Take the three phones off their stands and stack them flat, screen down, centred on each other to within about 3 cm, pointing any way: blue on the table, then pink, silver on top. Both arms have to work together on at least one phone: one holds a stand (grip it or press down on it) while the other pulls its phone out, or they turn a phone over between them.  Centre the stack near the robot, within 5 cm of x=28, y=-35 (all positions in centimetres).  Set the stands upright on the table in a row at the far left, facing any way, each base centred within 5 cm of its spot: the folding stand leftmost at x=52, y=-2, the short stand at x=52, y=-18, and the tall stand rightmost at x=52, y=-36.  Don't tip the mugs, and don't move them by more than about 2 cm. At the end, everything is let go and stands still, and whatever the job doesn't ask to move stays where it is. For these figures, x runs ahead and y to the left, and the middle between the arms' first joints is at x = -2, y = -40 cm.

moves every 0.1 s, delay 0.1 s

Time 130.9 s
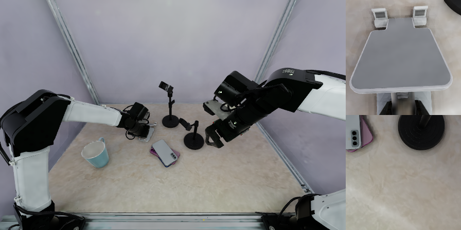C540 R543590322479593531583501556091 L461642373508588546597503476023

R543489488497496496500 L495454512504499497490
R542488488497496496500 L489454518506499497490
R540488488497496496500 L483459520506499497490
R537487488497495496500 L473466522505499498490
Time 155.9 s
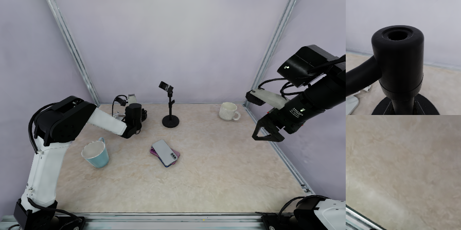C540 R571578317481594528581499558091 L445619407473520594596497528016

L507542494492508503490
L506530496495506502490
L505510500499504499490
L504506500
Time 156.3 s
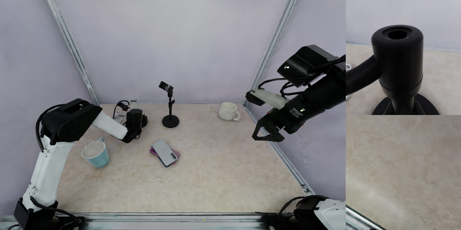C540 R571578317481594528581499558091 L446629406477525594597501523016

L502506499
L500506499
L499506499
L499506499
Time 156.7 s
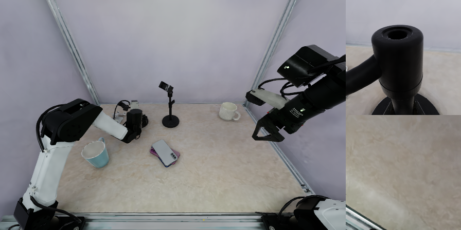C540 R571578317481594528581499558091 L447629406479525595598501521016

L499506499
L499506499
L499505499
L499505499
L499505499
L499505499
L499505499
L499505499
L499505499
L499505499
L499505499
L499505499498500501537
L499505499498500501537
L500505499498500502532
